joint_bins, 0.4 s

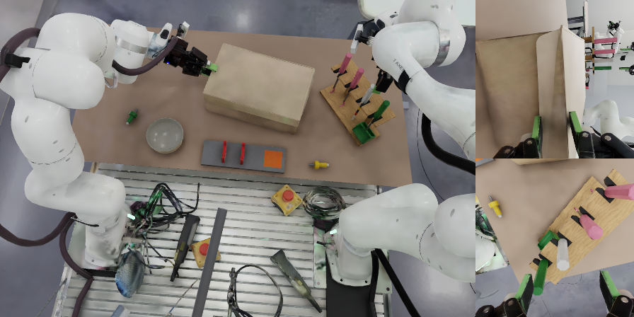R joints 24 -34 -19 -135 -10 104 -65, 392 -399 264, 1 0 -100, 98 -21 1, 82. L joints -6 14 -3 -125 -77 107 51, 492 105 106, -14 -93 -35, -6 -34 94, 35. Camera -248 -25 1162, 37 1 -93, 8 -100 1

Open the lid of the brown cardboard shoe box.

128 128 128 128 128 128 128 255 127 112 127 105 113 140 134 0
